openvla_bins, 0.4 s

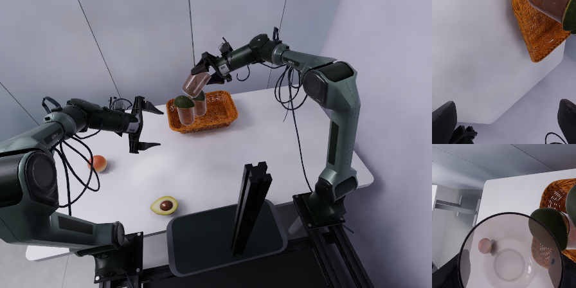R -52 -239 779, -84 24 48, 53 21 82, 67. L -185 -49 691, 61 8 79, 10 -99 3, 91. Camera 727, 0 -62 -79

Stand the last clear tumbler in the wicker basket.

166 128 150 206 134 59 157 126 210 123 75 112 152 235
